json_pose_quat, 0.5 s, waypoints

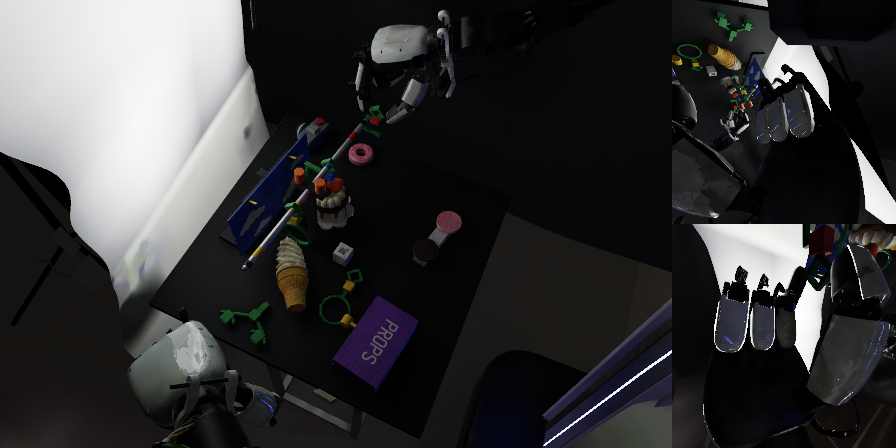R 465 -191 160, 14 75 -65, -99 6 -14, 31, tips 36 99 71, 38 43 76, 22 74 7, 37 72 -7, 50 71 -23. L 457 319 203, -17 -55 -82, 95 -30 1, 76, tips 21 -122 80, 20 -20 83, 19 -76 9, 34 -74 0, 49 -77 -18. Camera 273 443 832, 21 -50 -84, -92 -40 0
{"right": {"position": [0.465, -0.191, 0.160], "rotation": [0.348, -0.642, 0.641, 0.237], "gripper": 0.031, "thumb": [0.036, 0.099, 0.071], "index": [0.038, 0.043, 0.076], "middle": [0.022, 0.074, 0.007], "ring": [0.037, 0.072, -0.007], "little": [0.050, 0.071, -0.023]}, "left": {"position": [0.457, 0.319, 0.203], "rotation": [0.182, 0.771, 0.561, -0.240], "gripper": 0.076, "thumb": [0.021, -0.122, 0.080], "index": [0.020, -0.020, 0.083], "middle": [0.019, -0.076, 0.009], "ring": [0.034, -0.074, 0.000], "little": [0.049, -0.077, -0.018]}}

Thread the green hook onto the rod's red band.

{"right": {"position": [0.471, -0.179, 0.162], "rotation": [0.376, -0.563, 0.660, 0.326], "gripper": 0.015}, "left": {"gripper": 0.081, "index": [0.020, -0.021, 0.083]}}
